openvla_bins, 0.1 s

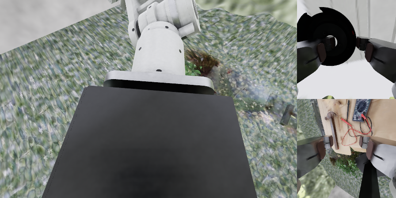R 487 547 131, 38 18 91, -73 66 17, 101. L -153 -843 345, -7 -49 -87, 81 48 -34, 80. Base. Head 95 62. Camera 1236, 0 -47 -88

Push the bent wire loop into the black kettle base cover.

128 128 128 128 128 128 254 128 128 127 128 128 128 199 128 128 128 128 128
